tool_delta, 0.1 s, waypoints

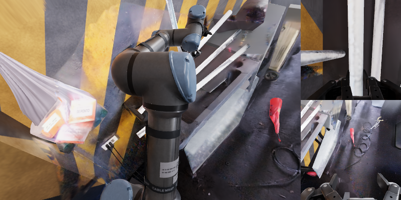R 430 340 102, 25 89 39, 87 -3 -49, 88. L 92 621 805, -12 95 28, 70 28 -66, 31. Camera 736, -19 76 62, 97 24 0

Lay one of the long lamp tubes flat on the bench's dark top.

L495506521497497500469
